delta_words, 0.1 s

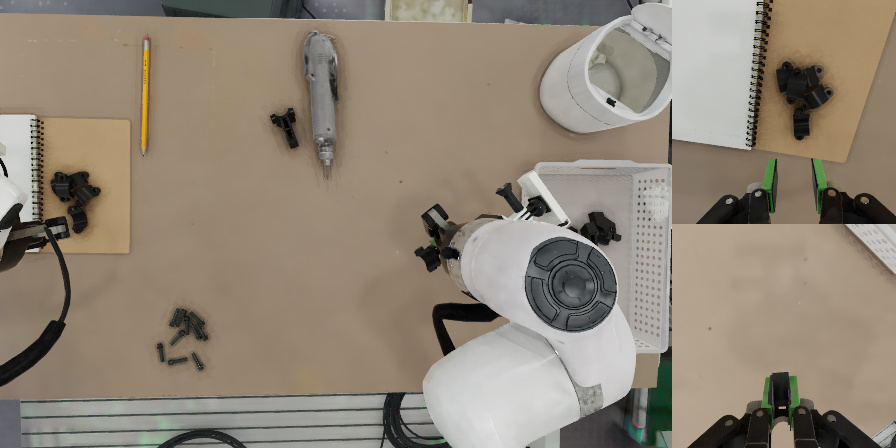R 192 697 -62, -1 100 0, 61 1 -79, 15. L -361 714 -46, 1 100 0, 98 -1 20, 31. Camera 803, 6 100 -5, 100 -6 0

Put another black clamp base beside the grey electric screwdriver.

R left 64 up 1 away 15 ccw 6 close 15 L right 0 tipaway 0 open 1
